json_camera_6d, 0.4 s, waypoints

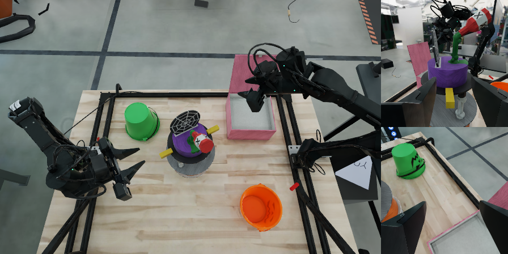R 192 -139 728, -67 -8 73, 51 -77 39, 59. L -151 87 600, 89 -42 19, 46 79 -40, 39. Camera 919, -2 -44 -90
{"right": {"position": [0.192, -0.139, 0.728], "rotation": [-0.530, -0.637, -0.559, 0.514, -0.766, 0.386], "gripper": 0.059}, "left": {"position": [-0.151, 0.087, 0.600], "rotation": [-0.018, -0.439, -0.898, 0.462, 0.793, -0.397], "gripper": 0.039}}

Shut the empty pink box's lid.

{"right": {"position": [0.233, -0.203, 0.741], "rotation": [-0.329, -0.826, -0.457, 0.854, -0.467, 0.230], "gripper": 0.060}, "left": {"position": [-0.151, 0.087, 0.600], "rotation": [-0.019, -0.440, -0.898, 0.462, 0.792, -0.398], "gripper": 0.040}}
